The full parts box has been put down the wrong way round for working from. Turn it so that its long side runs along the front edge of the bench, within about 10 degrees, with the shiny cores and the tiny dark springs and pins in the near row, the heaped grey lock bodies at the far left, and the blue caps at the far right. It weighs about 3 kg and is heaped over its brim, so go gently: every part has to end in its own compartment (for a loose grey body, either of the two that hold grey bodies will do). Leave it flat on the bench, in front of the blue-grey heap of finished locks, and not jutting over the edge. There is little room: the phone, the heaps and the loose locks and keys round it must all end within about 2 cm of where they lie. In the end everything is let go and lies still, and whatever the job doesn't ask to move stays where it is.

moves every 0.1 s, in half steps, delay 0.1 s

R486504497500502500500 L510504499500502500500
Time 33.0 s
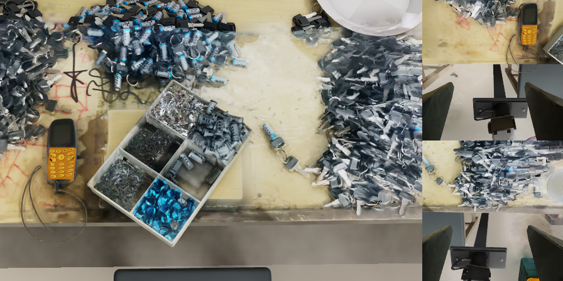C568 R588640324499587549600500503087 L412644320502590544600498500087

R472506496498506502500 L522508501498506500500
R433516490498514504489 L548522499496512500488
R401518484500524504489 L568532500496518500488
R383528479500532506485 L580544495496520498483
R385532479502542506491 L580544491498520498490
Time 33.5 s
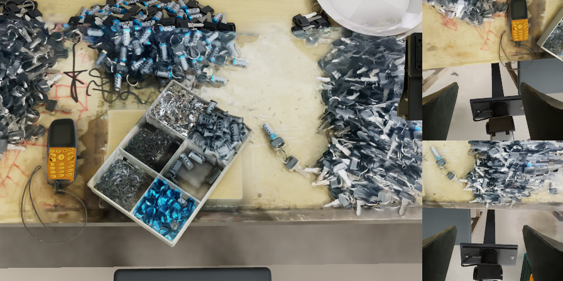C568 R572645322498590544600501503073 L423652321509592538599496487071

R391542481500548506487 L577546489498518498485
R391546485502552508491 L574552490498518500490
R393552488502552508486 L570558490496518500485
R393560492502552508491 L566562490496520498490
R395572494500552508486 L562564492496520498485
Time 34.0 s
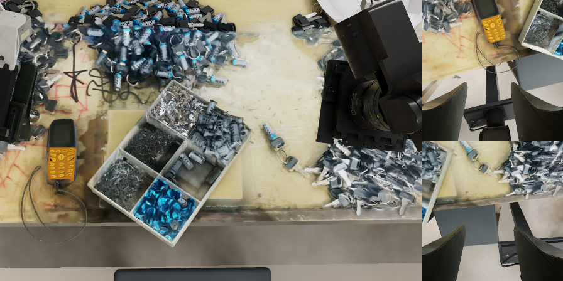C568 R547656316504591541599503484051 L440666320516594531595494470048

R395578494500550508491 L560568490496520498490
R397584494500548508493 L560572490494522498492
R399586494502548508500 L558578493492522498500
R405596494500546508500 L556584495490524497500
R412600495500544508500 L554590493488526497500
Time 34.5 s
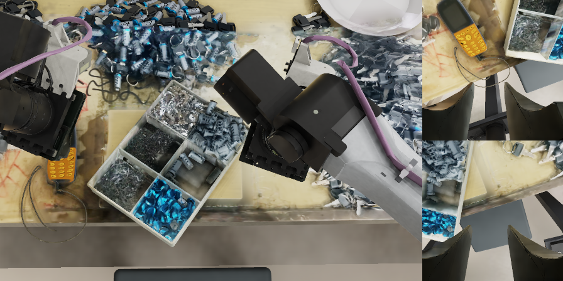C568 R524675313510593536592505462041 L451682320520595526589493456036

R426602496500542506500 L549588489488526497500
R436600496500540506500 L545582489490526497500
R454586497502530504500 L535568490494520496500
R466574498504520502500 L528558492496514496500
R480552501504512500500 L518540493496508496500
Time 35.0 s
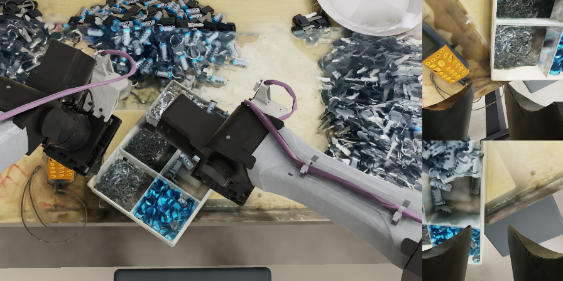C568 R512695312513594532584507446041 L458699319524595519583490445036

R488538503504508500500 L514528493496506498500
R496520504504506498500 L510514495
R498512502504504498500 L510508495
R498508502 L508504498
R498506502 L508504496
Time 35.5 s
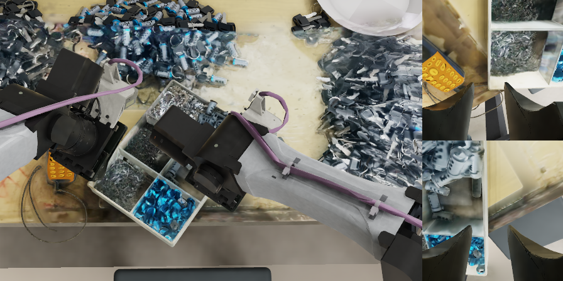C568 R511699311513594531582507443041 L459702319524596517583490445036

R498506504 L508504498
R498506504 L508504498
R498506504 L506502498
R498504502 L504502498
hold
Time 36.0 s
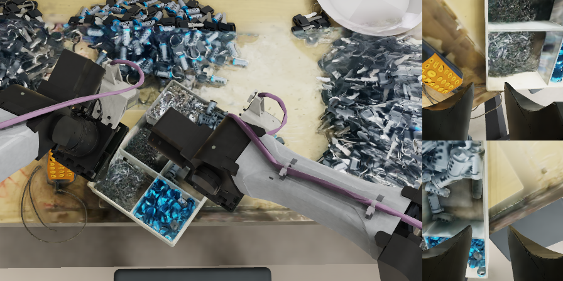C568 R510699312515593533582507443041 L460702318525596517582489444036

hold
hold
hold
R492492502
R482486507500502500500 L498500502502502500500
R482498507 L498516502
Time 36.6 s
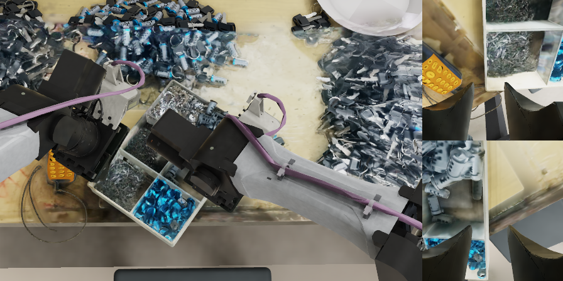C568 R510700312516593532582505443041 L460703319525595517581489443036

R481508511502502506500 L498530502
R489526509 L498544498
R494542504 L496552496
R506544496 L496544496
R506532496 L496530496
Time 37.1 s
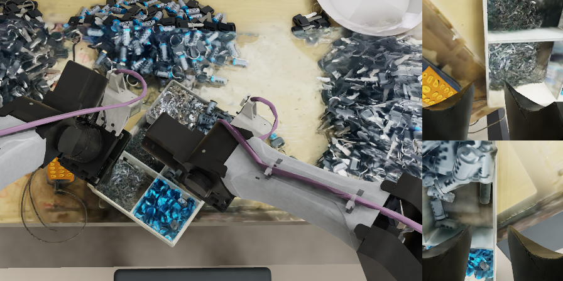C568 R508707313515593533581508442041 L460711319525595517581489442036

R502512500 L498512498
R500500500 L498500500
L498496502
L500496502
L500496502
L500496502
L500496502
L500496502
L500496502
L500496502
L500496502
L500496502
L500496502
L500496502
L500496502
R498498500500500500460 L500496502500500500463
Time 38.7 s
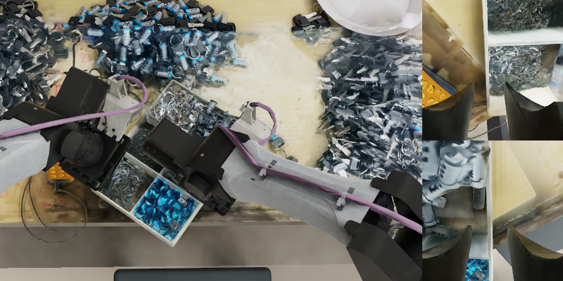C568 R508708312515593533581507442041 L460713318525595516581489442036

R500498500500500500460 L500496502500500500463
R500498500500500500482 L500496504502500500484
R496496502 L504496504500500496495
R496496502 L504496504500500496495
R498496502 L506496502500500498495
R493478518510498503496 L506488502502494494495
R490462535518494505496 L508478504504488492495
R489446545524490507496 L512472499503482490495
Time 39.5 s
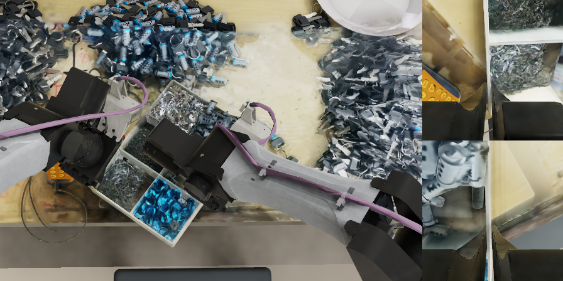C568 R508708312515593532582506443005 L459713318524596516581490442005

R487432557529484508496 L516464495505474488495
R488424563533478508497 L519462485503464486495
R488416569537472510497 L523460477503458486495
R488418567537466510497 L528464468503452484495
R490422563535464510496 L536468460501450484495
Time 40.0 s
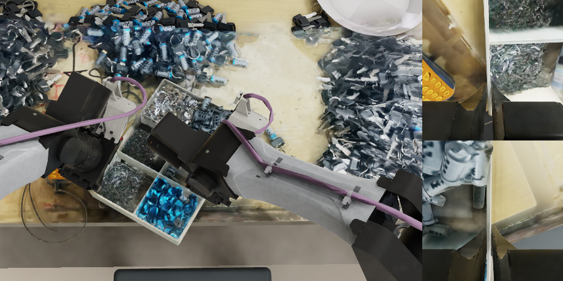C568 R509707315510592537591507458005 L460711314520596520589491455005

R488422561535458510496 L543474449497444482495
R486422561533452512496 L549476443495442480496
R480422561533448512496 L554478439493438478496
R474422560531444514496 L558480436491436479496
R467422558529442516496 L564482434489434479496
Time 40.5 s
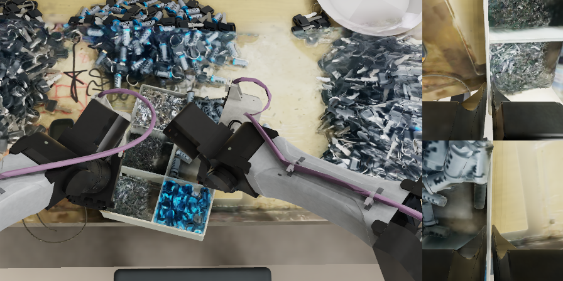C568 R512706320501590543599506484004 L465710305513596524598491481005

R461424554527440518497 L566482432489434477496
R453424551525438521497 L570484434487434477496
R447424549525436523497 L572484434484434475495
R443424546524434525497 L576484437484436475495
R439422544524434527497 L579482441482436475495
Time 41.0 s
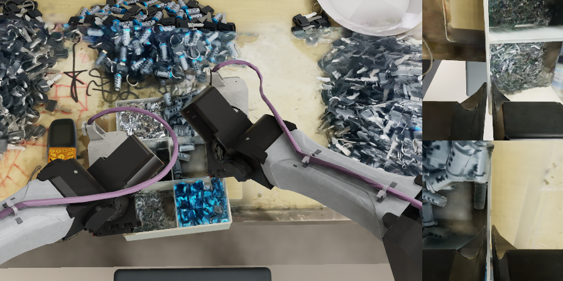C568 R512706326486589543598505521004 L474710295506597525598489517005

R434422542524432527497 L583482447483436477495
R430424542524432527497 L587482453483436477495
R426426543522430527497 L590484461483436477495
R418428541522428529497 L590486465483436477495
R408428538520424531497 L590484471483434479494
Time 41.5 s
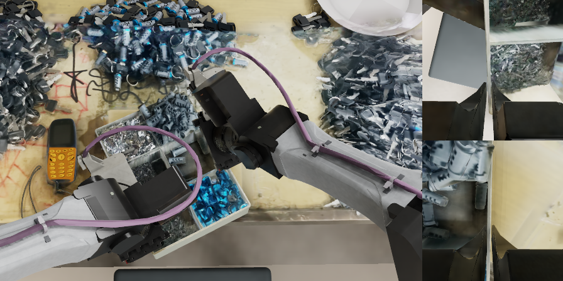C568 R510705331469588537583505556004 L487709287502598521584487553006

R400428534520422533497 L589484473483432479494
R393426526518420535497 L589482477485442479494
R389424521516420537497 L591478480485452479494
R387424513514420537497 L591476486487470483495
R384422505514418539497 L594474490489486483495
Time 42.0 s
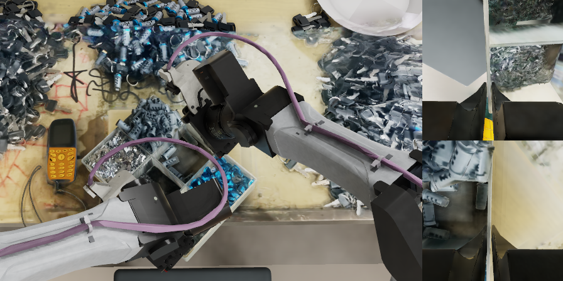C568 R505705335457586527561505579004 L497709286497599516564489576005

R382422499513416541497 L594472498491498483495
R379422495511414543497 L594470504495506482495
R377422491511412543497 L593468514497512482495
R375422488511410545497 L591468521499516484494
R379422493511416547497 L582468533501516484493
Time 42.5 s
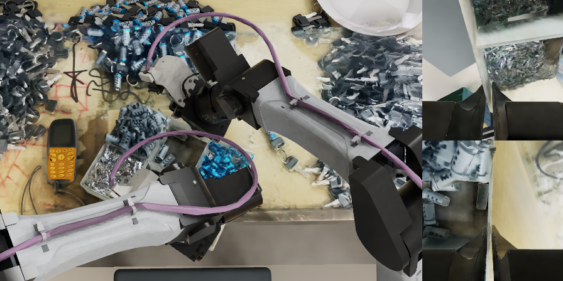C568 R500705340452587512532505594005 L507709290495599511555493583009

R382424499509420548496 L577468543503514484492
R382422503507424550496 L567468552503512484490
R382422505507428550496 L564468558505510486490
R384430501505432550496 L558472561507512488489
R385436495505434548496 L554476559509512489490
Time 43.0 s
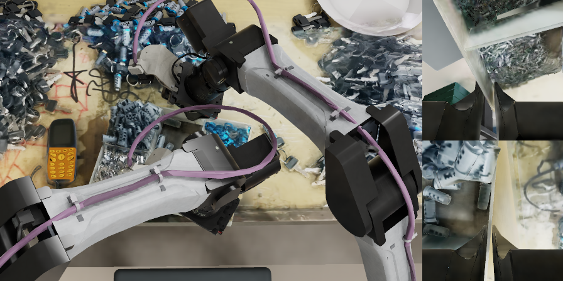C568 R497704349450587500510506599006 L513708301495600507548496587013

R389444485503438546495 L547480551510514491490
R393450478501442544495 L543484544510516491490
R398456468499450542495 L538486534510518493490
R402462462498454540495 L534488526510520493490
R422478465496468536495 L525498515510522495490
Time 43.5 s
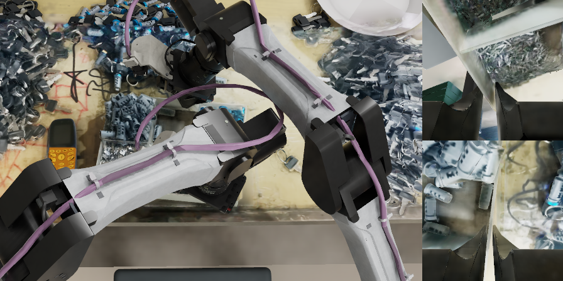C568 R495705353450586494499506600006 L515709306493600506545497589014

R438496470494480530495 L517508509508522498490
R465508480491494523514 L502514502506524502514
R491518489489508513511 L492516496504524504500
R505510490488512505532 L489506491502522504526
R520498499490516499523 L485504491502514504516
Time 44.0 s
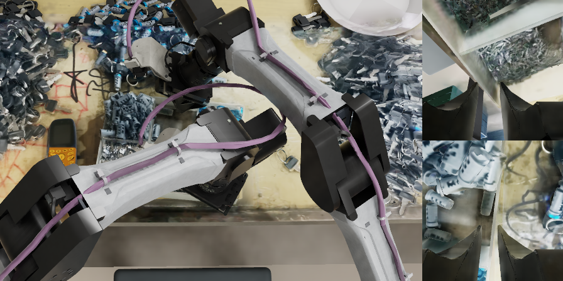C568 R493710352446584492501510600027 L514712307491599507551498586033

R512486503496510502513 L490502495504508502509
R510484505498506502500 L494500496504506500500
R508484504 L494498496504506500500
R504484502 L494498496504506500500
R502484502 L494498496504506502500
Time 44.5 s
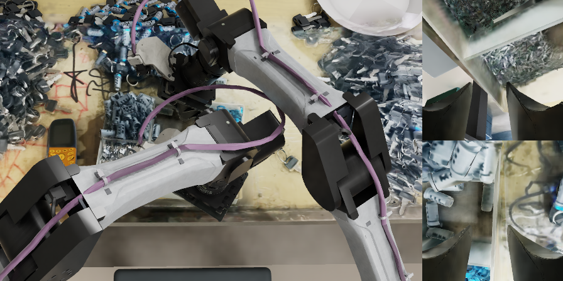C568 R494710352446584492505513599040 L513713306491599507552499585041

R502484502 L496498496504506502500
R500484502 L496498498504504502500
R500484500 L496498498
R500486500 L496498498
R498490500
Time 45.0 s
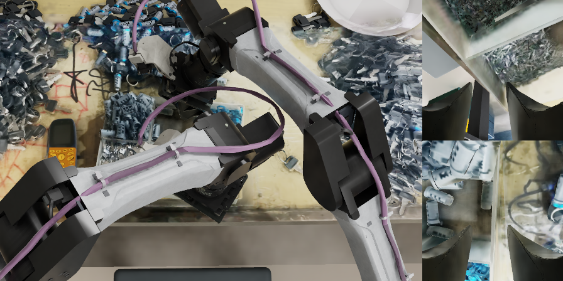C568 R495708353446584493506512599040 L513712305492599508554498584041

R498496498 L498500504
R498504496 L498500504
R498504496 L498498504
R498504496 L498500502
R500504498
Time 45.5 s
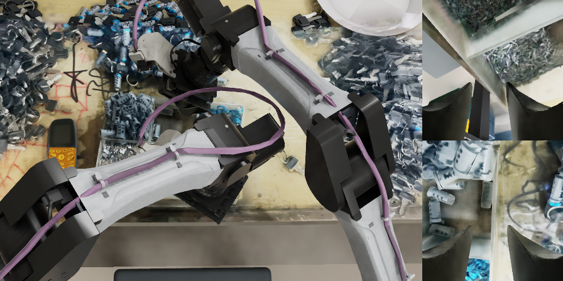C568 R495707353445583493505512599040 L513712305491599508554498584041

R500504498
R500504498
R500504498
hold
hold
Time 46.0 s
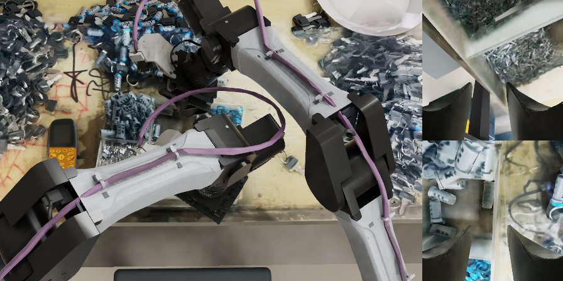C568 R495708352445583493505512599040 L513712305491599509555498584041

hold
R510484501 L501498514
R522468503 L500498526502496500500
R531452516 L505496542506494500500
R534436532506500504500 L505496556508494502500
R563410550516500503500 L504502566508492502500
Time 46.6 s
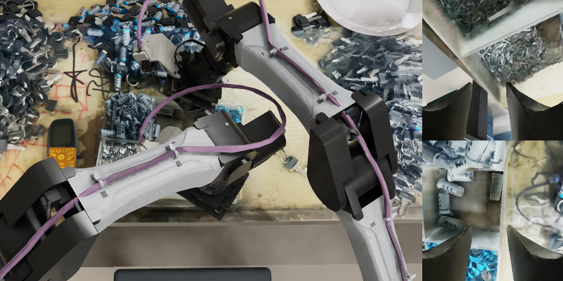C568 R498704351446583488505517598040 L514709309493599512553494584041

R590394557520500503500 L498516568506490506500
R611386541524500505500 L494528564502490508500
R618380529530496506500 L493528579506488508500
R626394496528494504500 L491526587510488507500
R631420474524492503500 L487528589513488509500
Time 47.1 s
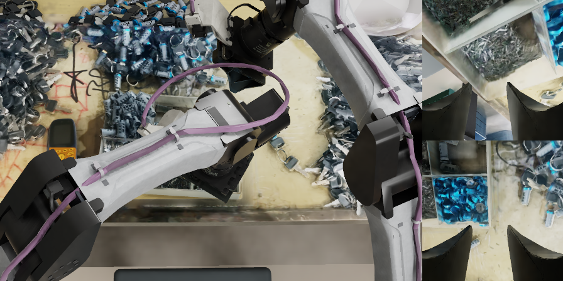C568 R522683356445583499508507599040 L517707316494599512551493586042

R634450456518492501500 L483532577513490511500
R635464450518492499500 L478534567513490511500
R623476448518492499500 L484530527499498510500
R609482451518492501500 L492528492484504507500
R576492465518492501500 L495506482486504507500
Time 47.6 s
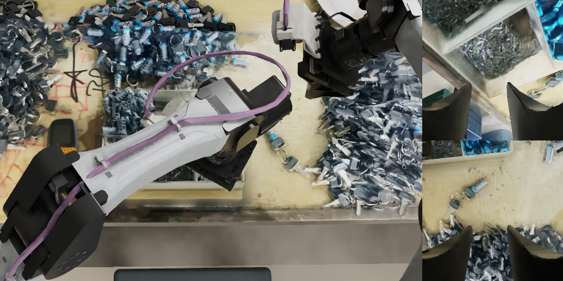C568 R550674345444583508509496600040 L517707319493599513550492586042

R549498477516490501500 L502486474488502505500
R522502493512492499500 L490470475492500500500
R506502502508494500500 L476460473494500498500
R502504506 L420434465496500496500
R502504504 L369408458
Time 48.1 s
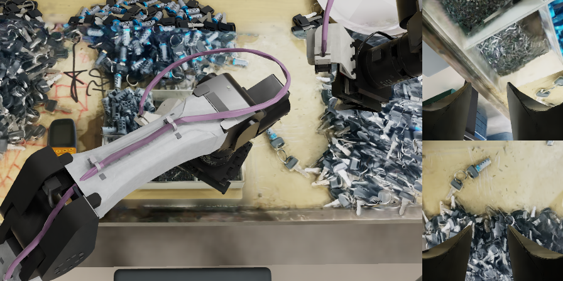C568 R556673341444582511506490599040 L511701313489599509551498586042

R502502504 L335404462496500494500
R500500506 L320418473
R502500504 L312446471494502500500
R502500504 L312464467492506502500
L328478468492508502500
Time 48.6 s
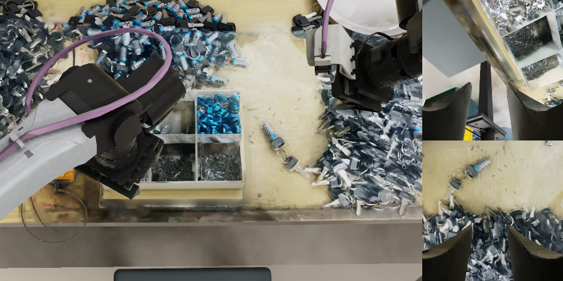C568 R557674342444582512505489599040 L473681308492599511547494588042

L342486471492510500500
L388500477490514501500
L423508481488514501500
L465512484488514501500
L485514487488510499500
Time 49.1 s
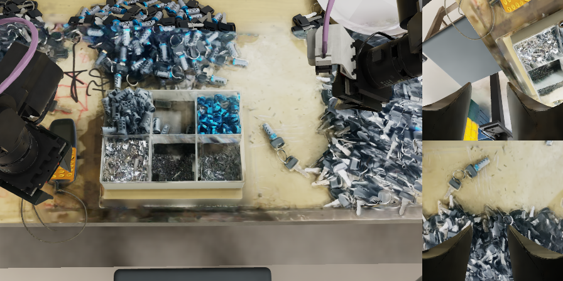C568 R557674342444582512505489599040 L449677305492599512549494587042

L497510490490506499500
L499510490492502498500
L500510492492500498500
L500510492492500498500
L500508494492500498500
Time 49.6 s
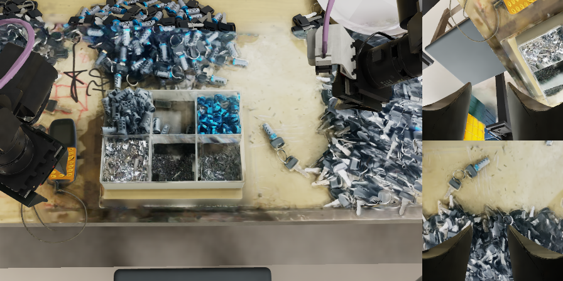C568 R557674342444582512505489599040 L449678304492599510551495586042

L500508496494500498500
L500506498
L500506500
L500504502
L500504502
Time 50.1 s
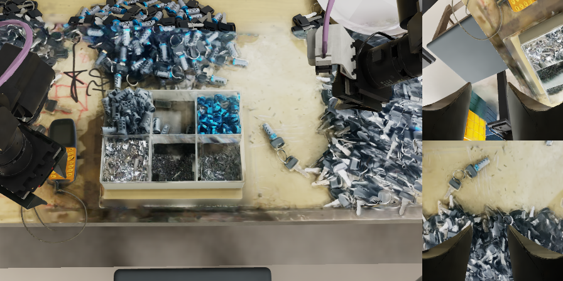C568 R557674342444582512505489599040 L449678303493599509551496586042

hold
hold
hold
hold
hold
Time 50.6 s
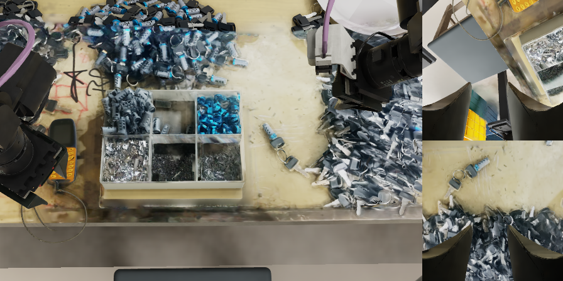C568 R557674342444582512505489599040 L449679303493599508551497586042

hold
hold
hold
hold
hold
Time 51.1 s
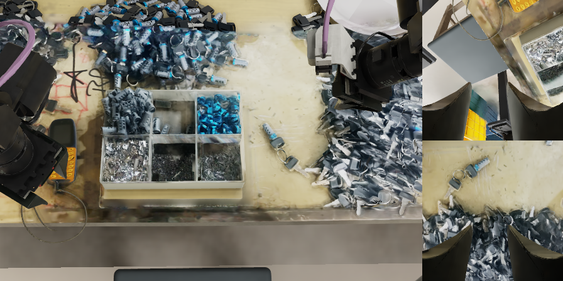C568 R557674342444582512505489599040 L449679303493599508551497586042

hold
hold
hold
hold
hold
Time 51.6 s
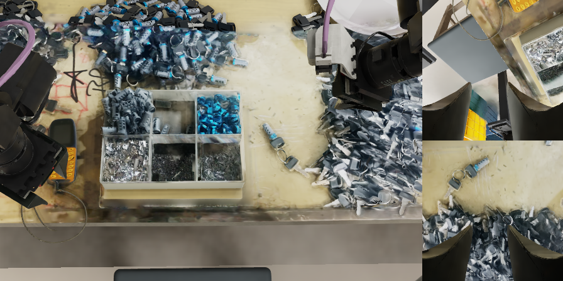C568 R557673342444582512505489599040 L449679303493599508551497586042

done
